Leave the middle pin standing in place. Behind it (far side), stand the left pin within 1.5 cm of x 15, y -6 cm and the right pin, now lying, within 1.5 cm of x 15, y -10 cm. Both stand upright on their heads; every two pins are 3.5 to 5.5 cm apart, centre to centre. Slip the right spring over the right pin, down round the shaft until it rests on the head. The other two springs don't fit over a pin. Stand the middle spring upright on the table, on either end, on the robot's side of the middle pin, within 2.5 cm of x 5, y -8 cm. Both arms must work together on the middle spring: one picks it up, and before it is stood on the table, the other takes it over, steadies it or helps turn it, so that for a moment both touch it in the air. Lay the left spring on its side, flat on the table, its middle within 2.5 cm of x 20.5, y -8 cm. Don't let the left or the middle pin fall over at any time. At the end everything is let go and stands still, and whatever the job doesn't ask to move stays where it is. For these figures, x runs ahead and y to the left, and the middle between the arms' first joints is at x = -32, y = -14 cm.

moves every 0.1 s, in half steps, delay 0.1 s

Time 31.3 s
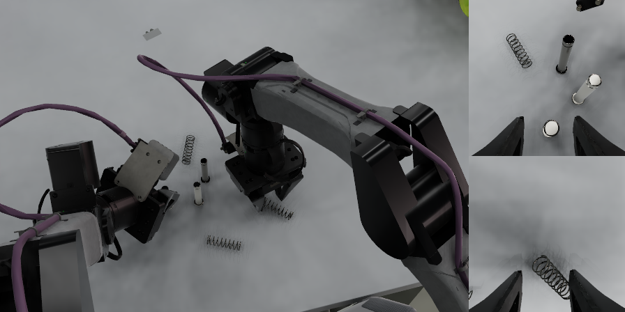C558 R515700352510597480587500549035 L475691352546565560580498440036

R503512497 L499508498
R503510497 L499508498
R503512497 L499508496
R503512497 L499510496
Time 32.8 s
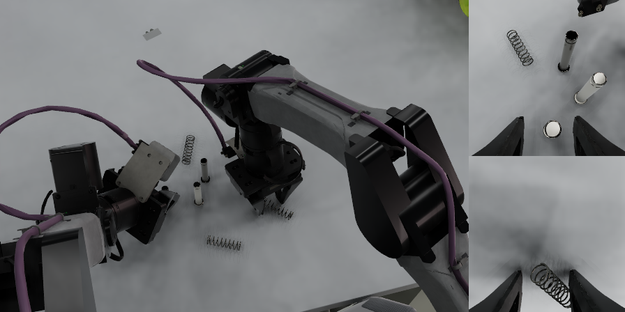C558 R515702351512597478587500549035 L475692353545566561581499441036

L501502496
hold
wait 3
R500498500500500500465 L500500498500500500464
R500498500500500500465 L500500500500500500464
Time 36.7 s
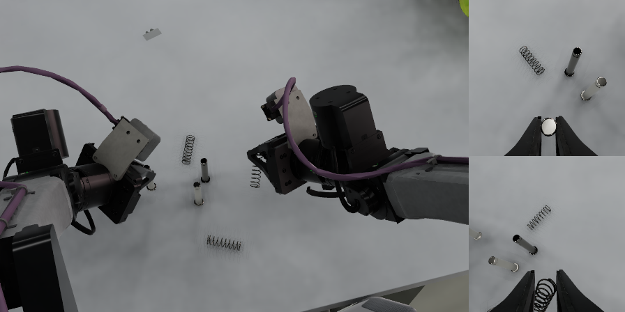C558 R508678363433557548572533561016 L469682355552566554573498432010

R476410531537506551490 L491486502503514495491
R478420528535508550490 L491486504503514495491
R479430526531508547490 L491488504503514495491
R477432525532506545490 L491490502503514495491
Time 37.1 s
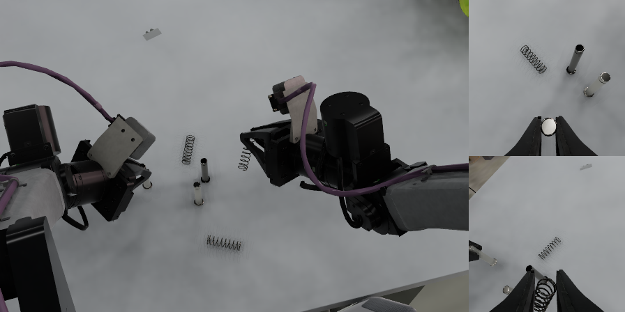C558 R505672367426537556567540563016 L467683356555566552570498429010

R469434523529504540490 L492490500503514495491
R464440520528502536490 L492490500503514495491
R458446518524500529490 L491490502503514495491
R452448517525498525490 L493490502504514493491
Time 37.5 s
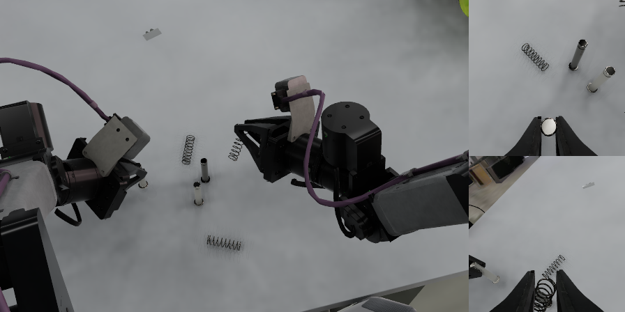C558 R502672370424527559564543563016 L466683356557566550567498426010

R453448513521496522490 L494490500504514493491
R463454509520498520490 L494490500504514493491
R474470504513498514490 L496488499504512493491
R480482497510500511490 L496488499504512493491
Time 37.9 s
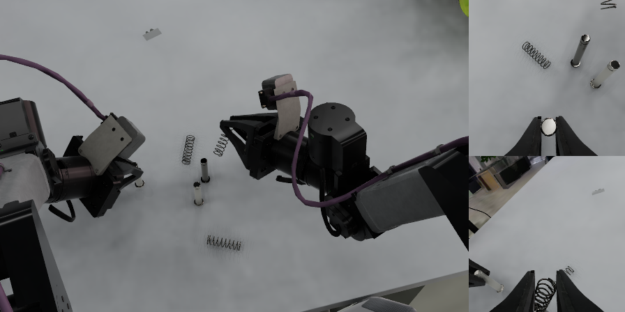C558 R497673372422522558561544566015 L464684357559565548564498423010

R485486494506500508490 L499488498504510493491
R487488493506500508490 L498486500504508493491
R491488494506500508490 L498486500502506492491
R494492492504500507490 L498484500502506492491
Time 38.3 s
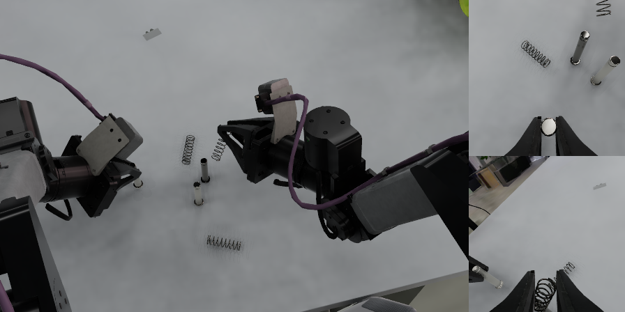C558 R496675371422523557561544566015 L464685357560565546562499421010

R494488492504500507490 L498484500504506493491
R494490490504502507490 L498486500504506493491
R496494491503502505490 L498486500504506493491
R497500489 L498486500502506492491
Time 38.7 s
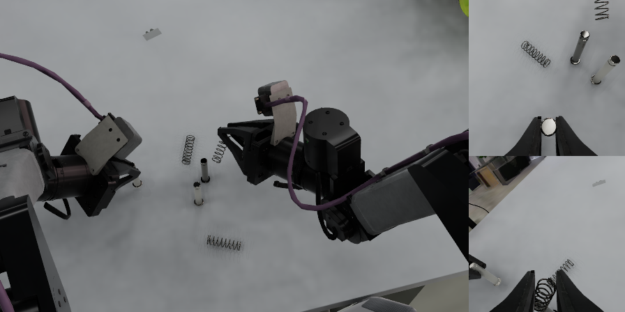C558 R497676371422524557561544565015 L463685357561565546561499421010

R497498489501500504490 L498486501501506494491
R494496490 L500484500501504494491
R494490492505500505490 L500484500504504493491
R494486492504502507490 L500486498502504492491
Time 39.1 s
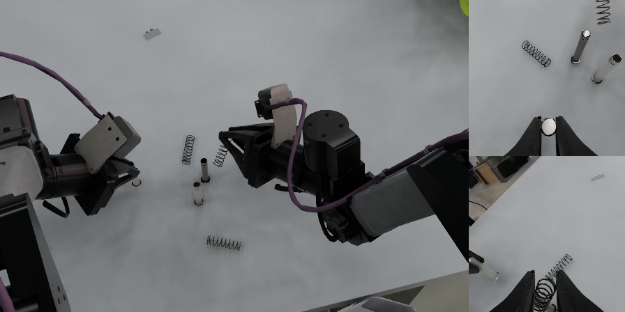C558 R497678370422526557562545565015 L463685358561565545560499420010

R494486492504502507490 L500486498502504492491
R494484492504502507490 L500486498502504492491
R494484492506500508490 L500486498504504493491
R494484492506500508490 L500484500504504493491
R494484492506500508490 L500486500503502495491
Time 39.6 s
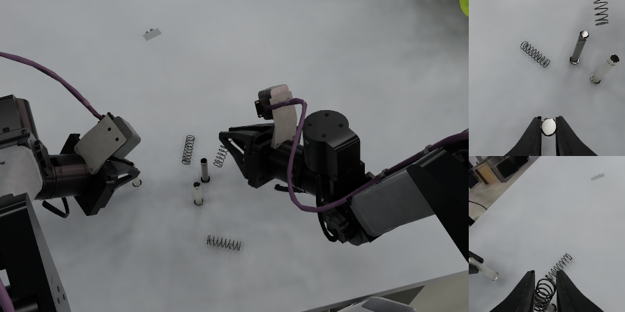C558 R497678370422526557562545564015 L463685357562564545560498420010

R493484494506502508490 L500488500
R493484494506502508490 L500488500
R493482496506500508490 L502490500
R494480499509502506490 L502490500
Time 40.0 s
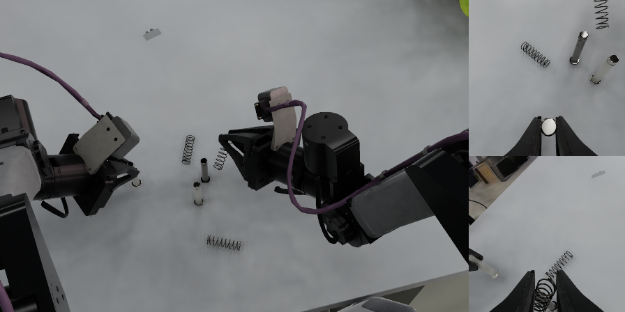C558 R497679370422527556562545564015 L463684357562564545560498420010

R494478499509502506490 L500490500
R494478499509502506490 L502490500
R494478499508502508490 L500490500
R494478499508502508490 L500490500
R494478499509502506490 L502490500
R494478499509502506490 L500490500
R494478499509502506490 L500490500
R494478499508500508490 L500490500
R494478499508500508490 L500490500
R496480499507500506490 L500490500
R496482499507500506490 L500490500
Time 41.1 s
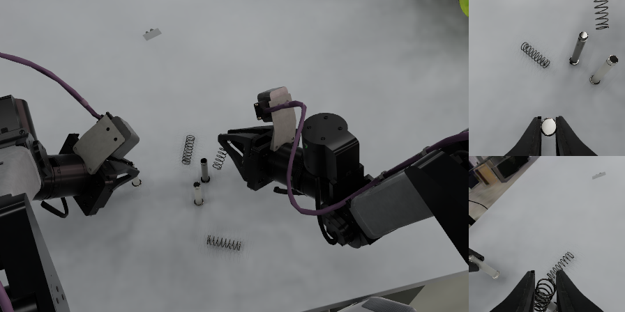C558 R497679370422526557562545564015 L463684357563564545560498420010

R496484499507500506490 L500492500
R496484499507500506490 L502494500
R496484499507500506490 L502496500
R496484499505500505490
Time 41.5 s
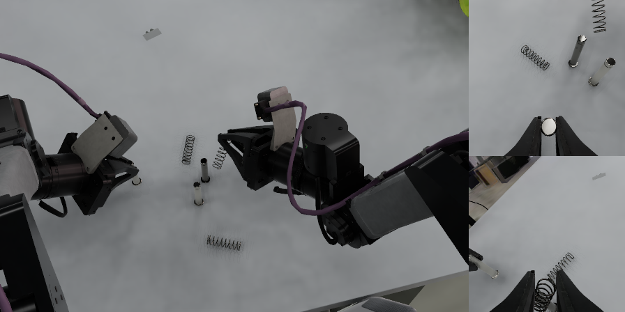C558 R497678370422526557562545564015 L463683357564562545559498420010

R496484499505500505490
R496486499505500505490
R496486499505500505490
R496488499505500505490
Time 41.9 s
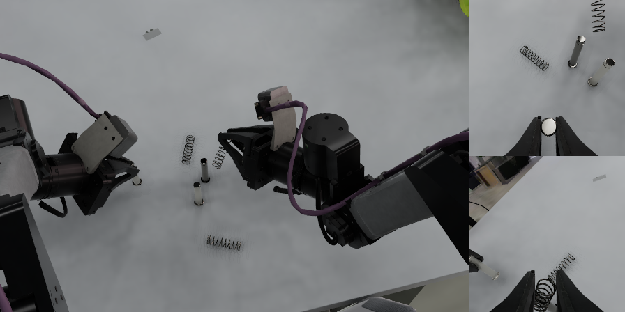C558 R497678370422525557561545565015 L463683357564562545559498420010

R496490499
R496490499
R497492497
R497490497
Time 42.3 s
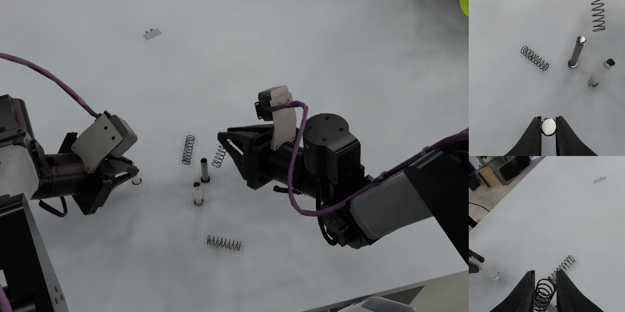C558 R496678370422524557561545565015 L463683357564562545559498420010

R497490497
R498490500
R498490500
R498488500506502501490
R498486501510502501490
R497484503516502500490
R497482505521500499490
R497482505526500496490
R497480505528500495490
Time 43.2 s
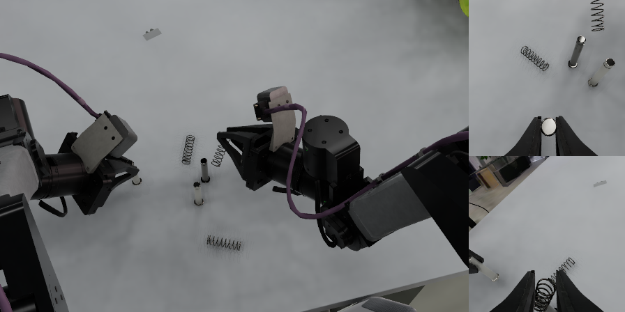C558 R496677370422523558562542567015 L463683357564562545559498420010

R497478505530500495490
R497476505530500497490
R497478505528500497490
R499480504525500498490
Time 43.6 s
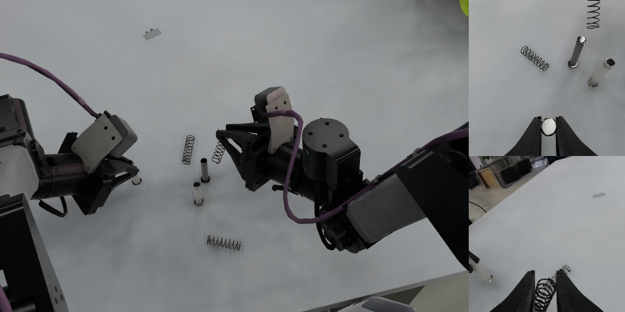C558 R496676371422519560562533571015 L463683357564562545559498420010

R499480504519500499490
R500482502514500502490
R500486502510500501490
R500486502510500502490
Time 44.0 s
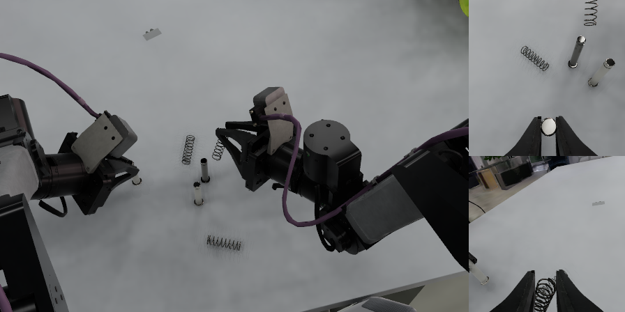C558 R496675371422516560562528573015 L463683357564562545559498420010

R500488500508500502490
R500490500508502502490
R500490500506502501490
R500490500506500501490
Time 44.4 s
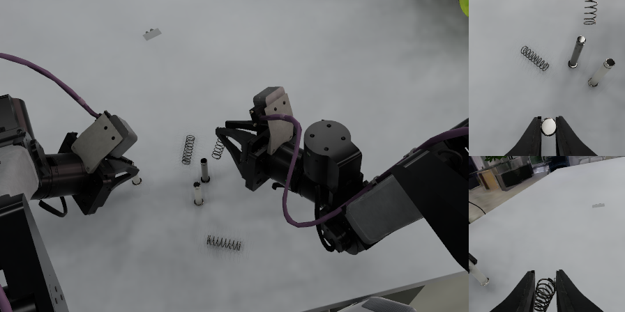C558 R496675371422515560562527574015 L463683357564562545559498420010

R500490500
R498490500
R498490500
R498490500
R498490500
R498490500
R498492500
R498492500
R500496500
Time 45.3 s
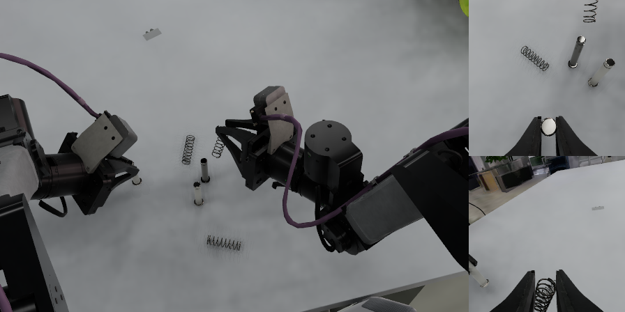C558 R496674371422514561562526574015 L463683357564562545559498420010

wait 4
R494502500
R489506501
R487506501
R484504504502498500490
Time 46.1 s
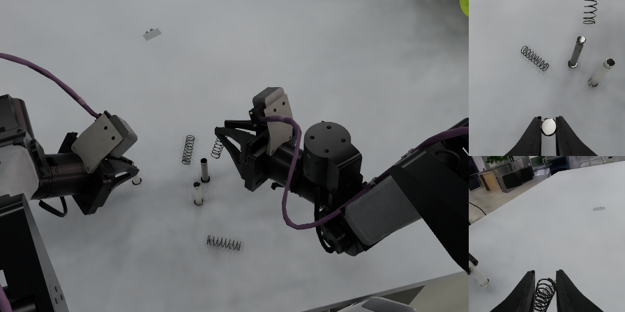C558 R495675371421514560562526574015 L463683357564562545559498420010

R483496508
R485492511
R488488507
R492486508
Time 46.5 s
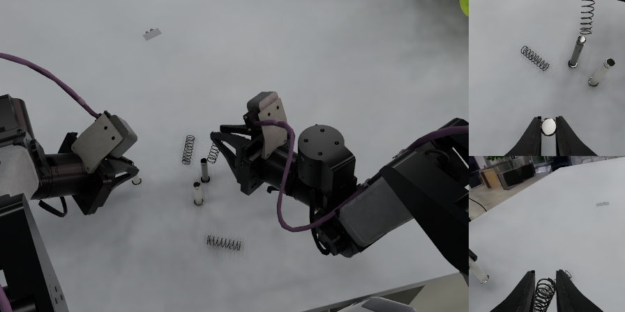C558 R494677370421515559561526575015 L463683357564562545559498420010

R494486509
R496486509
R496488509
R496488509
R496488509
R496488509
R496488509
R496488507
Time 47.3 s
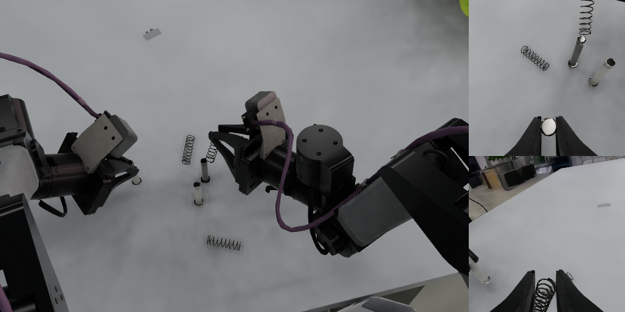C558 R493677371421514559561526575015 L463683357564562545559498420010

R499494504
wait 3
R498500500
R497502497
R495504497
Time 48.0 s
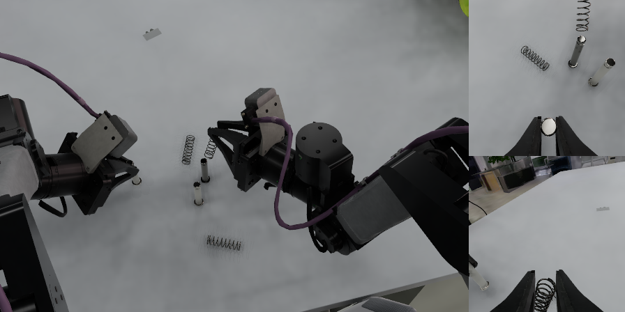C558 R493676371421513560561525575015 L463683357564562545559498420010

R493506494500498500490
R493508494
R492508492498496500490
R491506494
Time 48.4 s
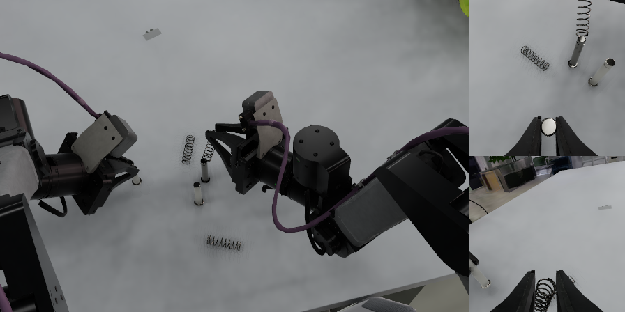C558 R492677371421513559561525575015 L463683357564562545559498420010

R493504494
R495504495
R497504495
R499502498
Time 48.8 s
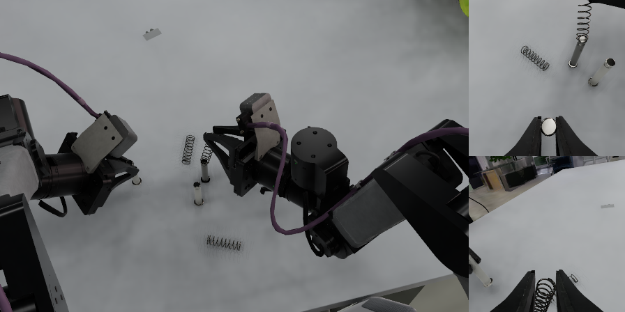C558 R491677370420513559560525576015 L463683357564562545559498420010

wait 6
R497502497503498497490
R495502495508496494490
R492504492516494487490
R490504489521494483490
R487504486528492478490
R487506486531492475490
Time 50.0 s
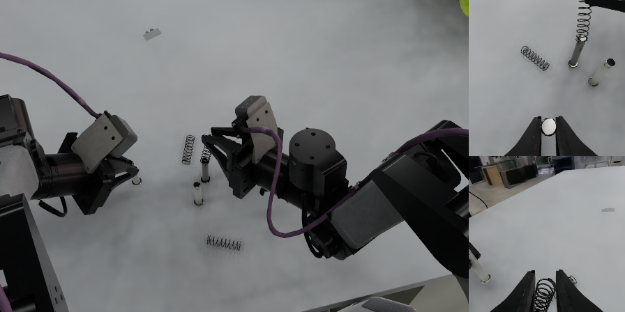C558 R490677369420514558560517578015 L463683357564562545559498420010

R487506486533492475490
R489508487534492474490
R491514487531492475490
R490516489529492476490
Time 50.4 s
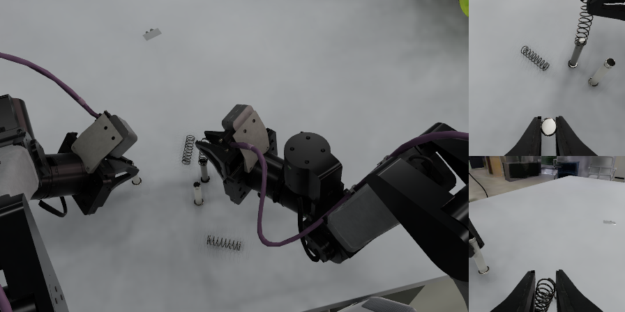C558 R488677367419513557557498582015 L463683357564562545559498420010

R494524492521494481490
R494528492516496486490
R495528497513496491490
R497526497507498496490
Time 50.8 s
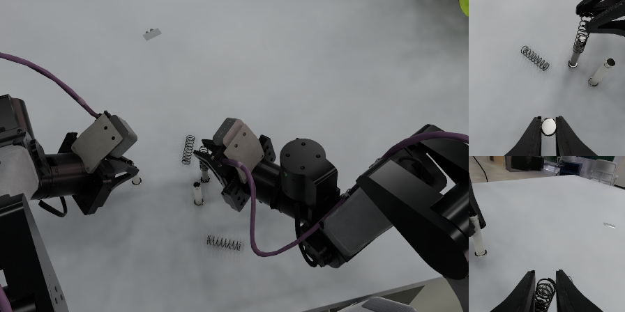C558 R487683366418516556553484583015 L463683357564562545559498420010

R498518500
R500512500
R498508501
R498510501
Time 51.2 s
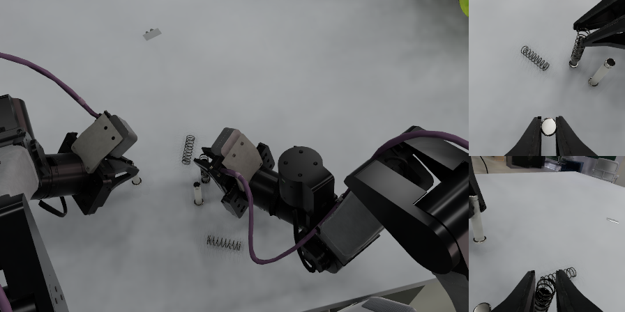C558 R487686366418517555553482583015 L463683357564562545559498420010

R498508500
R500508500
R500508500
R498506500
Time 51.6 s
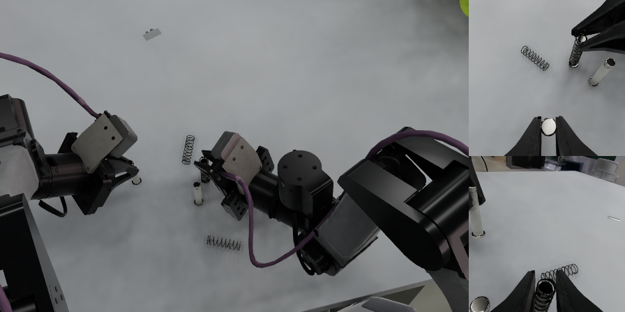C558 R487688366418516555553482583015 L463683357564562545559498420010

R500504500
hold
R498496500
hold
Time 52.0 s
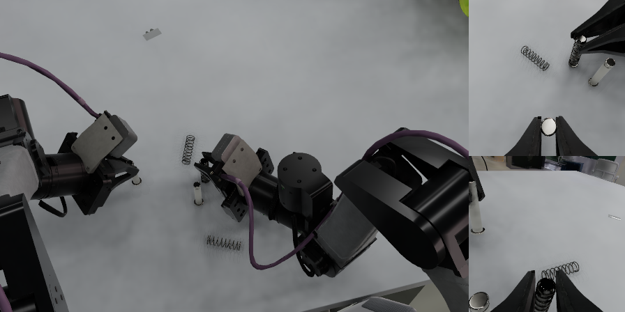C558 R487689366418516556553482583015 L463683357564562545559498420010

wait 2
R500498500500500500514
R500498500500500500508
R500498500500500500506
hold
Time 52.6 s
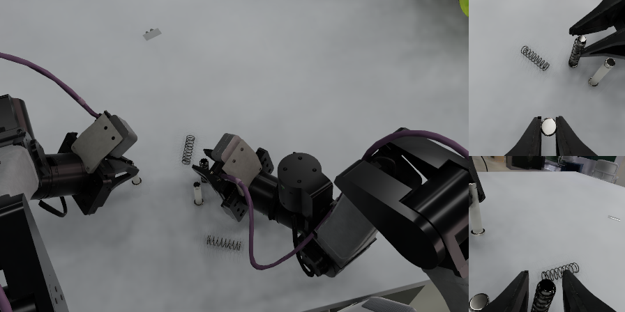C558 R487689366418516556553482583024 L463683357564562545559498420010

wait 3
R502494499
R507488496
R512482493
R515476489
R519462488
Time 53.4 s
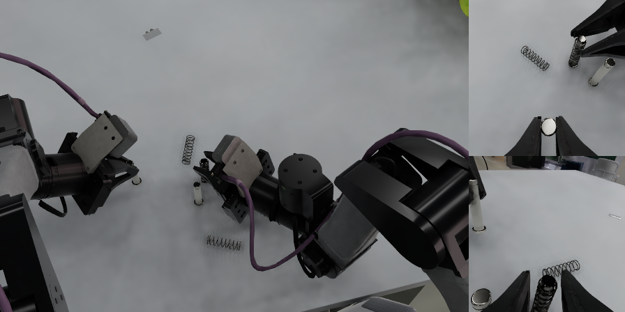C558 R488690365418517555553482583023 L463683357564562545559498420010

R521448491
R525446492500500498500
R525452490
R531462491496500493500 L506502501
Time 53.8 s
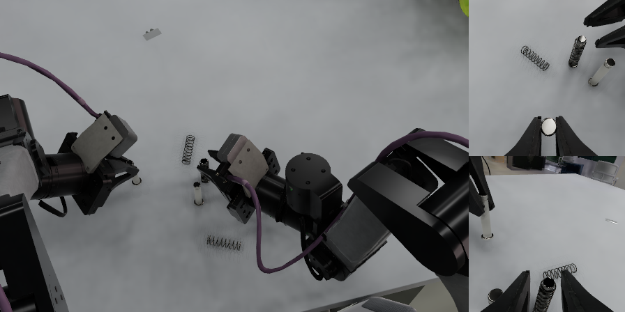C558 R489684363418516555552481583023 L463683357564562545559498420010

R534468494492502490500 L512502503
R536474495491504487500 L523506508498496501491
R536476495489504485500 L532510510498492501491
R536480495487504484500 L546516512497490503491
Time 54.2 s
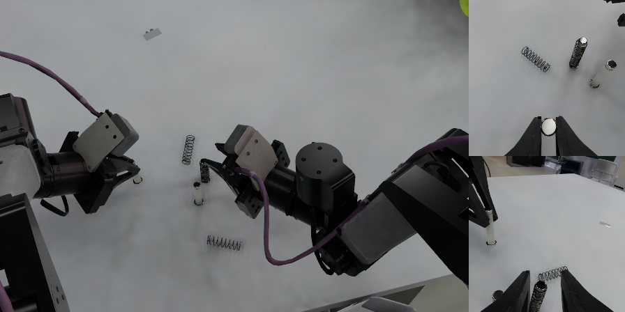C558 R493677362419519555552480583023 L465684358563563545560497420010

R538486495486504484500 L552516513499488504491
R540490496486504482500 L548512521501486504491
R539494493486504484500 L539510524503484505491
R533500492487502486500 L525506523503486503491
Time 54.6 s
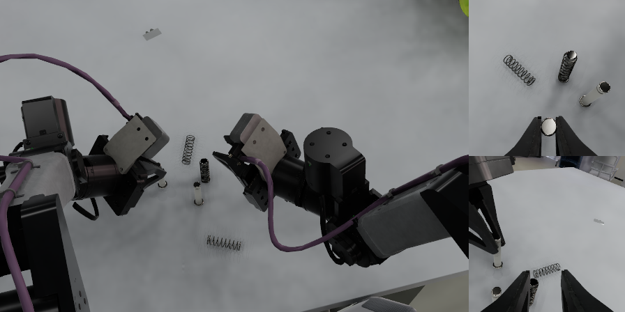C558 R496673362421524556553480583023 L474687359561565545562496422010

R531502491487502486500 L516508519503486503491
R529502491489502487500 L511508515503488503491
R529498493490502489500 L510510511503492503491
R527494492492502490500 L510512509503494503491
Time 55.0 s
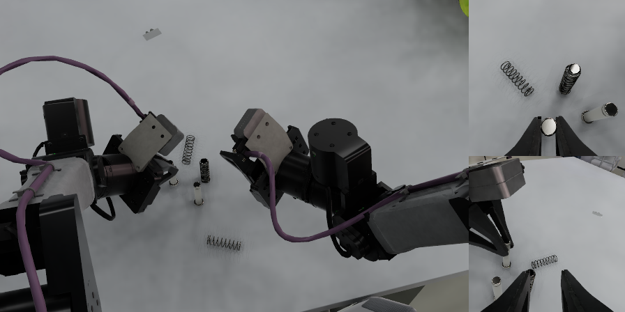C558 R499672361423530556552481583023 L477689361558566548566496425010

R528494495492504490500 L508514508
R526494494492504492500 L505518503
R528492497492504492500 L503522503
R527490499492504492500 L504526501
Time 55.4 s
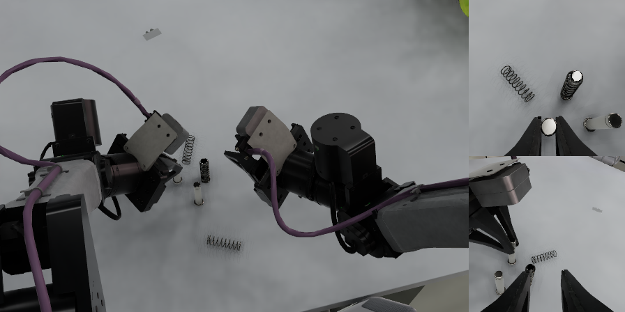C558 R500671360424534555552481584023 L478689362557565550567498426010

R525492500493504494500 L504524499
R520492501497504495500 L505524497
R516492502 L505526497
R514490502 L503524497
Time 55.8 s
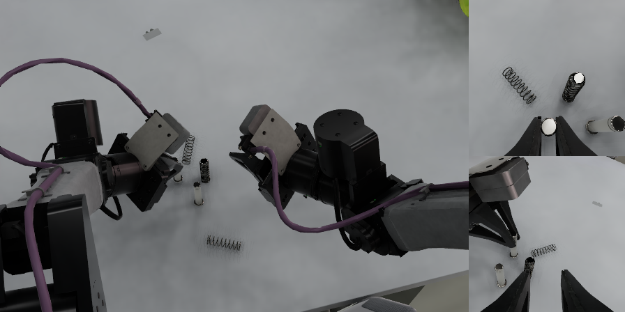C558 R502671360425538554551481584023 L479689362557565551567499426010

R514488503 L503524497
R514488503 L503524495
R514486503 L503524495
R514486503 L503526495
R514486503 L503526495
R514486503 L503524495
R514486503 L503524495
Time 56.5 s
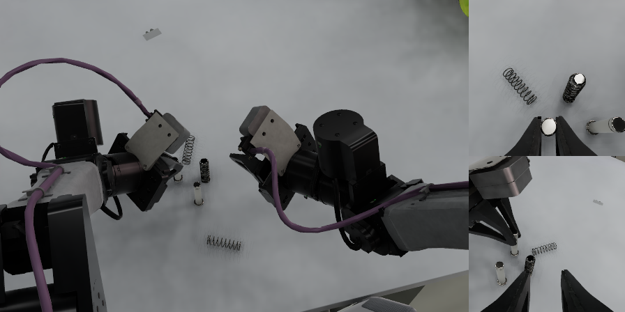C558 R502671359425539554551481584023 L479689363557565551567499426010

R512488503 L503524495
R508496502 L503526495
R504504499 L503526495
R502508499 L503524497
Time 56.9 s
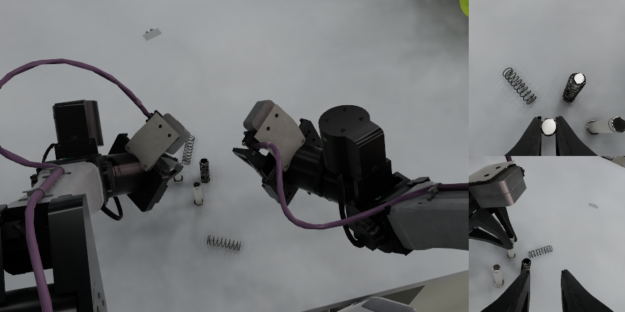C558 R503669360426537555552481583023 L479690362557565551567499426010

R502506499 L501520496
R502506499 L501520496
R502504499 L501520496
R502504500 L501522496
R502504500 L501520496
R502504500 L501522496
R502504500 L501522496
R502504500 L501520496
R502504500 L501522496
R502504500 L501522496
R502504499 L501520496
L501522496
R502504499 L501522496
L501522496
R502504499 L501522496
L501522496
L501520496
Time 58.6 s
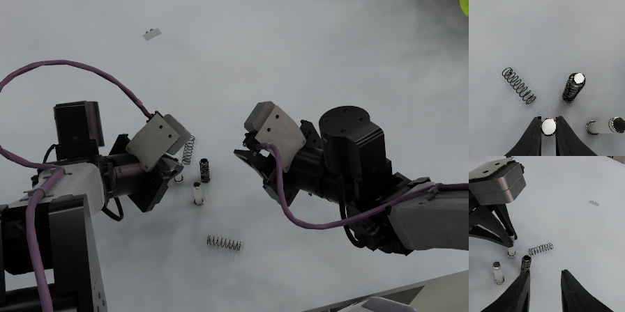C558 R503669360426538555552481583023 L479690362556565551567500426010

L501516496
L500508498
hold
hold
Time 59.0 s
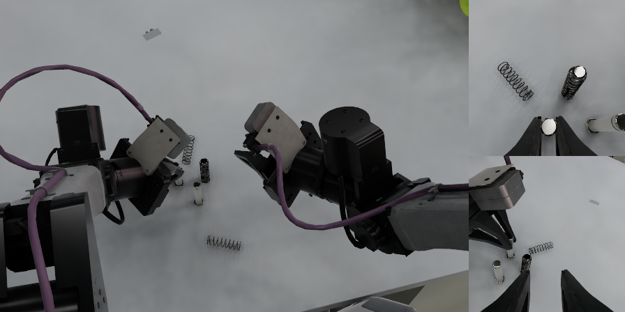C558 R504670360426539555552481583023 L479692362556566550568499426010

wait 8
L500500500500500500520
L502500500500500500520
L502500500500500500517
hold
hold
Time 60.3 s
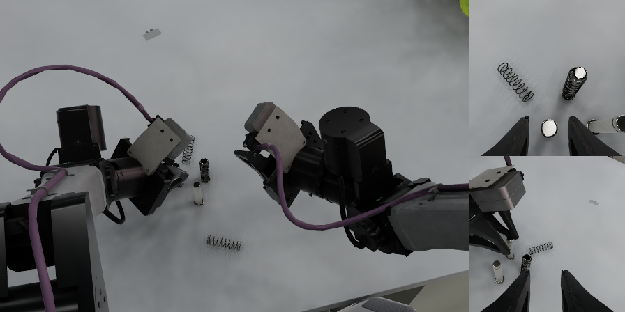C558 R503670360426538555552481583023 L479692362556565550567499426029

hold
R497504495495498497513 L497494497
R497508489492496492513 L493486494
R493514478487492484508 L490476489
